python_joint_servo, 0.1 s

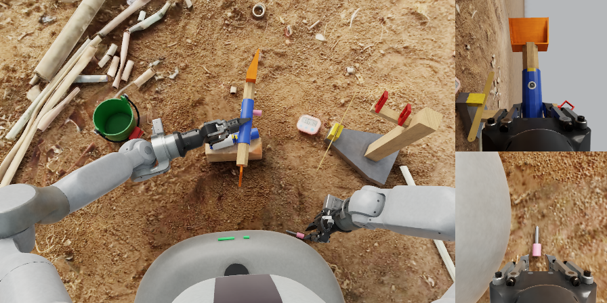R joints 2 39 -102 89 54 -16 -15, 207 -217 39, -16 35 -92, 91 -32 -28, 26. L joints 14 -52 68 -65 -132 22 50, 483 -29 291, 30 -95 0, 0 0 100, 32. Camera 148 25 1255, 26 0 -97, -2 -100 0
right.servo_j([0.034, 0.675, -1.775, 1.559, 0.950, -0.278, -0.267])
right.gripper.move(0.026)
left.servo_j([0.238, -0.914, 1.178, -1.134, -2.309, 0.376, 0.869])
left.gripper.move(0.032)

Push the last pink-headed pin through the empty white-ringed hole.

right.servo_j([0.013, 0.699, -1.767, 1.535, 0.959, -0.267, -0.257])
right.gripper.move(0.025)
left.gripper.move(0.000)
